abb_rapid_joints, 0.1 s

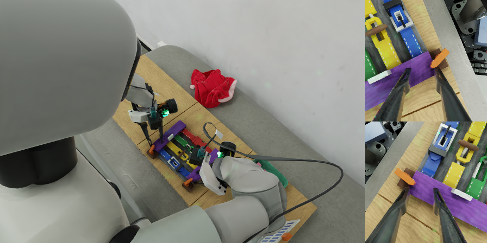R joints -81 -26 132 22 38 37 -23, 239 -69 78, -29 56 -77, 90 43 -3, 29. L joints -78 27 -131 26 -31 -39 -29, 237 88 77, -31 -56 -77, -90 44 4, 29. Camera 22 -224 755, 40 38 -84, 69 -73 0
T_ROB_R: MoveAbsJ [-80.7,-25.8,131.9,22.3,37.9,37.5,-23.1], vmax, fine, tool0;
T_ROB_R: g_MoveTo 29.3;
T_ROB_L: MoveAbsJ [-78.4,27.3,-131.2,25.6,-31.4,-38.6,-28.8], vmax, fine, tool0;
T_ROB_L: g_MoveTo 28.9;

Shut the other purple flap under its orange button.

T_ROB_R: MoveAbsJ [-80.6,-25.6,131.8,22.1,38.4,37.6,-22.7], vmax, fine, tool0;
T_ROB_R: g_MoveTo 23.6;
T_ROB_L: MoveAbsJ [-78.3,27.3,-131.1,25.3,-31.6,-38.2,-28.8], vmax, fine, tool0;
T_ROB_L: g_MoveTo 24.1;
